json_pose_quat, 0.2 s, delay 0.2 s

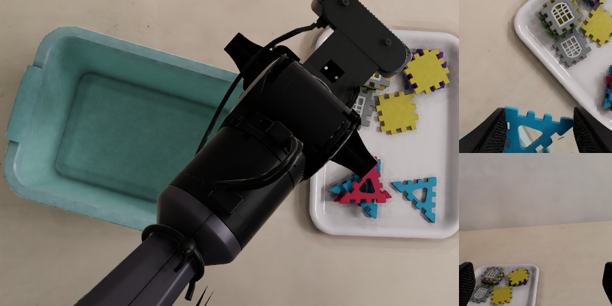R 188 -281 225, 99 11 -12, 9 -99 -12, 100. L 351 -7 153, 21 -22 -95, -66 -75 3, 52. Camera 264 103 729, 5 -6 -100, 3 -100 7
{"right": {"position": [0.188, -0.281, 0.225], "rotation": [0.075, -0.748, 0.004, -0.660], "gripper": 0.100}, "left": {"position": [0.351, -0.007, 0.153], "rotation": [0.065, 0.925, -0.348, 0.135], "gripper": 0.052}}

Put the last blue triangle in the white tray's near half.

{"right": {"position": [0.188, -0.282, 0.225], "rotation": [0.074, -0.747, 0.004, -0.660]}, "left": {"position": [0.343, -0.062, 0.136], "rotation": [0.067, 0.907, -0.394, 0.136], "gripper": 0.045}}
